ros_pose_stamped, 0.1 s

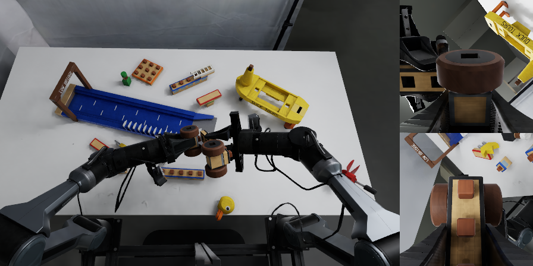R 218 -44 247, 15 92 -36, -70 -15 -70, 31. L 231 17 224, 33 -94 -12, 63 31 -71, 31. Camera -6 2 851, 38 -2 -92, -1 -100 2
right_pose: {position: {x: 0.2177, y: -0.0443, z: 0.2472}, orientation: {x: -0.743, y: 0.357, z: 0.157, w: 0.543}}
right_gripper: {position: 0.0309}
left_pose: {position: {x: 0.2312, y: 0.0167, z: 0.2240}, orientation: {x: 0.165, y: 0.731, z: -0.561, w: 0.350}}
left_gripper: {position: 0.0312}

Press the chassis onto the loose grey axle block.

right_pose: {position: {x: 0.2176, y: -0.0443, z: 0.2472}, orientation: {x: -0.743, y: 0.357, z: 0.158, w: 0.543}}
right_gripper: {position: 0.0000}
left_pose: {position: {x: 0.2310, y: 0.0143, z: 0.2263}, orientation: {x: 0.169, y: 0.728, z: -0.565, w: 0.349}}
left_gripper: {position: 0.0000}
